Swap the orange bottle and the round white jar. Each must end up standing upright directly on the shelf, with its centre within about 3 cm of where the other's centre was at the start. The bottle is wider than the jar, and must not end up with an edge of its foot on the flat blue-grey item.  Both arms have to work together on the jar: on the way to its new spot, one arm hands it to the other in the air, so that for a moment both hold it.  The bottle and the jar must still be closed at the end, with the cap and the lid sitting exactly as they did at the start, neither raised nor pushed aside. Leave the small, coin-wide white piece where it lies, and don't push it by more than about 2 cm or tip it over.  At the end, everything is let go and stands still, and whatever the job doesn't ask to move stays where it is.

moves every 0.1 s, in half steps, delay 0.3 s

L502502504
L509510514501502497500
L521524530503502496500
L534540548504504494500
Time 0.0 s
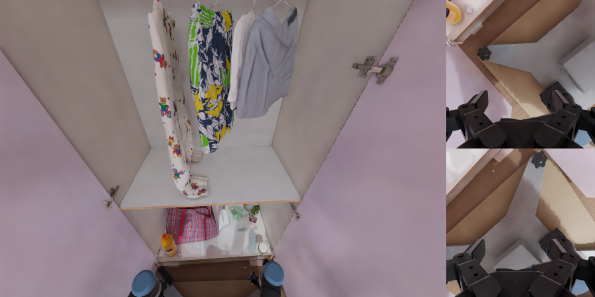C537 R547754288498600498579500438085 L423753280498600498580501440085

L548560568506506490500
L560578585508510489500
L573596598509512487500
L584612608510514484500
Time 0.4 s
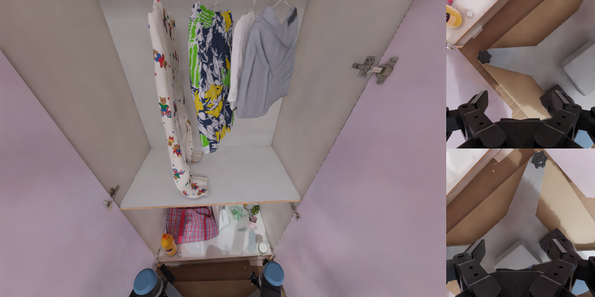C537 R547754288498600498579500438085 L425756285500600500579500439085

L593626613512516483500
L598640613513516481500
L602650609515518480500
L603660602517520479500
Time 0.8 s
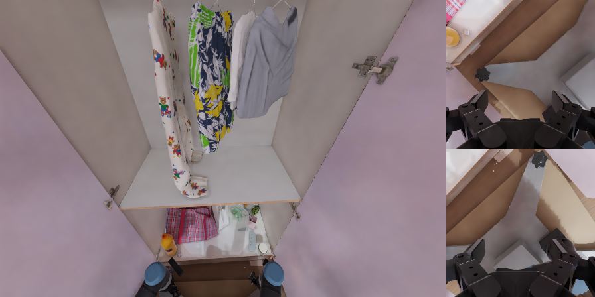C537 R547754288498600498579500438085 L434767297506600505576499435085

L603664591518522478500
L601668578518522476500
L598668562518522476500
L593664547518522476500
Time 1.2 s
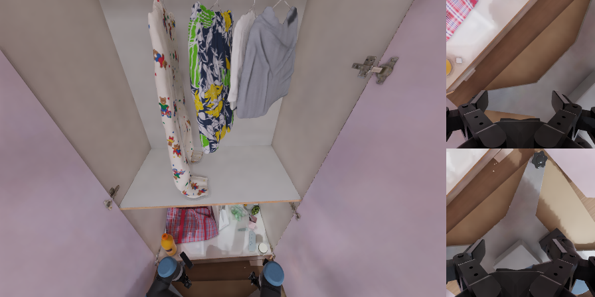C537 R547754288498600498579500438085 L446785311515598511571497430085

L586658532518522478500
L579650518518522478500
L571640504519522480500
L562630491517522481500
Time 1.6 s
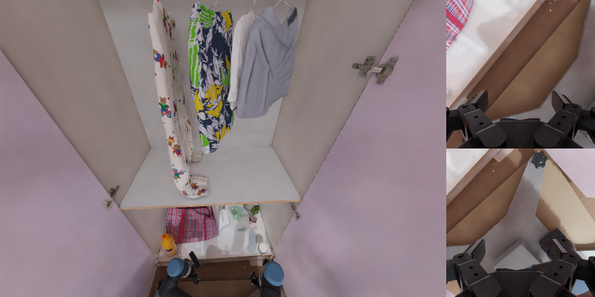C537 R547754288498600498579500438085 L458804319526595517564496424085

L553616481517522481500
L545604474516520483500
L538588469515518484500
L531574468512516488500
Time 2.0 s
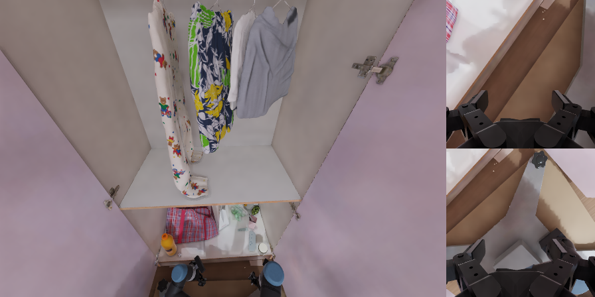C537 R547754288498600498579500438085 L466820320536591522557497418085

L525562468510514489500
L519548471507512492500
L513536476506508493500
L509524482503506496500
